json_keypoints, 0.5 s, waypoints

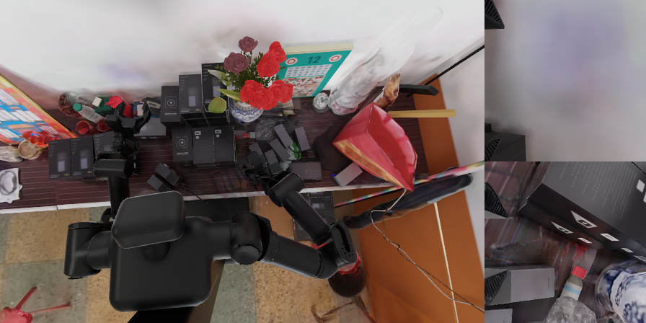R 272 -282 127, 46 20 -86, 39 -92 -1, 56. L 587 229 255, 96 -13 -26, -14 -99 -1, 103. Camera 121 -226 1216, 15 -1 -99, -8 -100 0
{"right": {"points": [216.4, -305.9, 230.9, 257.4, -247.0, 127.6, 286.8, -316.7, 127.2]}, "left": {"points": [472.8, 245.2, 286.6, 578.9, 168.3, 254.6, 596.1, 290.1, 255.3]}}

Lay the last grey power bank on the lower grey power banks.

{"right": {"points": [227.5, -369.3, 213.8, 266.1, -311.5, 108.8, 296.2, -380.9, 109.0]}}
